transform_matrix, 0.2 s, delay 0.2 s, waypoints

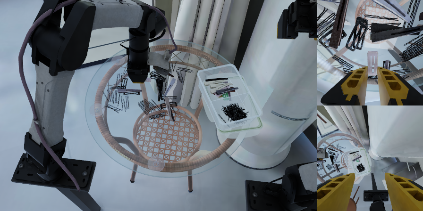R 275 -255 309, 46 -2 -89, 2 -100 3, 60. L 332 132 32, -7 5 -100, -99 -13 7, 17. Camera -199 1 695, 54 7 -84, 12 -99 0
right matrix: 0.889 0.016 0.457 0.275 0.027 -0.999 -0.017 -0.255 0.457 0.028 -0.889 0.309; gripper: 0.060
left matrix: 0.126 -0.989 -0.074 0.332 -0.990 -0.131 0.054 0.132 -0.064 0.066 -0.996 0.032; gripper: 0.017

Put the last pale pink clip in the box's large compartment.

right matrix: 0.887 0.014 0.462 0.275 0.026 -0.999 -0.019 -0.255 0.461 0.029 -0.887 0.309
left matrix: 0.121 -0.993 -0.008 0.343 -0.993 -0.121 0.010 0.114 -0.011 0.007 -1.000 0.067; gripper: 0.014
